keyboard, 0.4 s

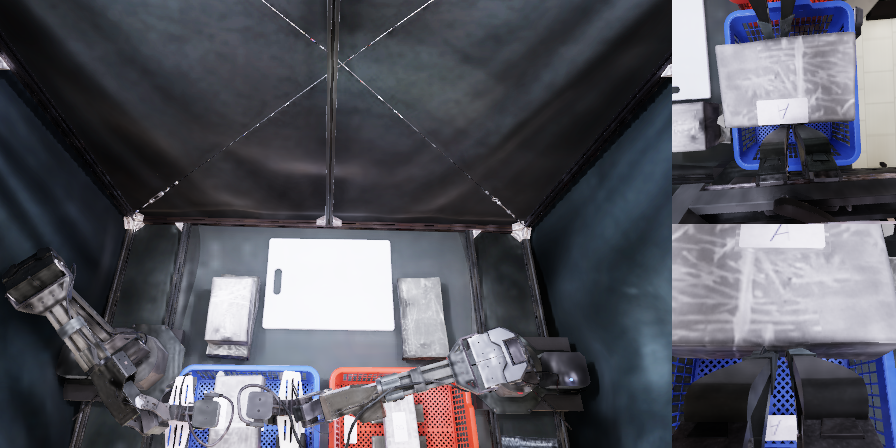R -130 1086 92, -63 78 -1, 0 1 100, 0. L -254 1103 82, 46 89 0, 0 -1 -100, 0. Camera 1255, 2 89 46, 100 -3 0

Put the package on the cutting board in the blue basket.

R> d1 f51 w1 l1 L> a1 f50 w2 k1
